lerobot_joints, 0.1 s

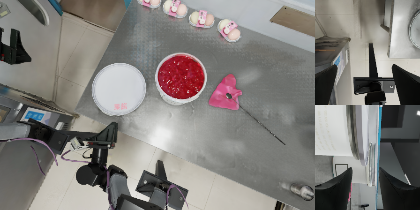R joints 89 97 29 62 68 -82, 178 -12 162, 94 34 -4, 5 -3 100, 42. L joints 11 85 109 -86 4 10, 275 357 307, 47 1 -88, 1 -100 -1, 87. Camera 208 -192 824, 17 7 -98, 40 -92 0
{"right_j1.pos": 88.7, "right_j2.pos": 96.9, "right_j3.pos": 29.0, "right_j4.pos": 61.7, "right_j5.pos": 68.5, "right_j6.pos": -81.8, "right_grip.pos": 48, "left_j1.pos": 10.9, "left_j2.pos": 85.0, "left_j3.pos": 109.3, "left_j4.pos": -86.5, "left_j5.pos": 4.4, "left_j6.pos": 9.6, "left_grip.pos": 100}

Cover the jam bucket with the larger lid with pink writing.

{"right_j1.pos": 88.8, "right_j2.pos": 98.7, "right_j3.pos": 29.1, "right_j4.pos": 61.6, "right_j5.pos": 68.7, "right_j6.pos": -82.9, "right_grip.pos": 48, "left_j1.pos": 10.9, "left_j2.pos": 85.0, "left_j3.pos": 109.3, "left_j4.pos": -86.5, "left_j5.pos": 4.4, "left_j6.pos": 9.6, "left_grip.pos": 100}
